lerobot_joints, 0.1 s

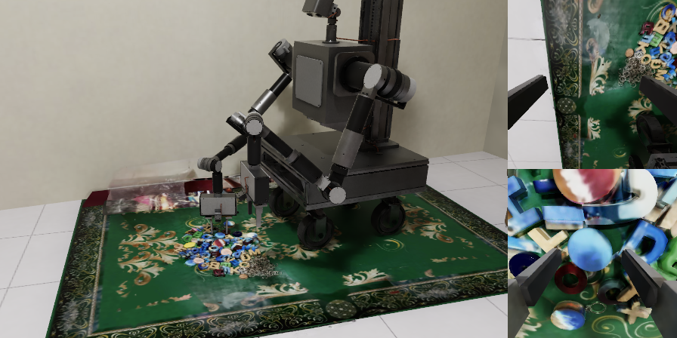R joints 138 -97 -144 -43 34 82 -30, 454 -56 36, -1 1 -100, 94 -35 -1, 53. L joints -111 -87 104 -112 -11 132 -17, 465 407 317, 0 -2 -100, -4 -100 2, 82. Camera 904 1614 945, -32 -88 -34, -94 34 0
{"right_j1.pos": 137.8, "right_j2.pos": -97.3, "right_j3.pos": -143.6, "right_j4.pos": -43.1, "right_j5.pos": 33.9, "right_j6.pos": 82.0, "right_j7.pos": -29.7, "right_grip.pos": 65, "left_j1.pos": -111.5, "left_j2.pos": -87.3, "left_j3.pos": 103.6, "left_j4.pos": -112.0, "left_j5.pos": -10.8, "left_j6.pos": 131.8, "left_j7.pos": -16.6, "left_grip.pos": 100}

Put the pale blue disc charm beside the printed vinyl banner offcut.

{"right_j1.pos": 137.4, "right_j2.pos": -97.5, "right_j3.pos": -143.9, "right_j4.pos": -42.4, "right_j5.pos": 33.7, "right_j6.pos": 80.9, "right_j7.pos": -29.7, "right_grip.pos": 64, "left_j1.pos": -111.5, "left_j2.pos": -87.3, "left_j3.pos": 103.6, "left_j4.pos": -112.0, "left_j5.pos": -10.8, "left_j6.pos": 131.8, "left_j7.pos": -16.6, "left_grip.pos": 100}
